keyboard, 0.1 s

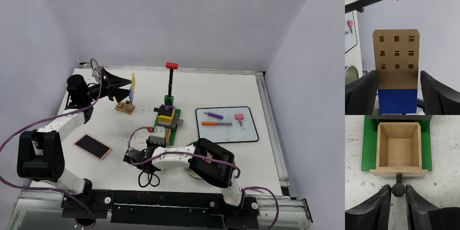R -50 886 393, 19 49 85, 98 -3 -21, 17. L -170 642 543, 87 1 50, 0 -100 2, 55. Camera 935, 1 84 54, 100 -1 0

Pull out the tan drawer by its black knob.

R> z15 L> x41
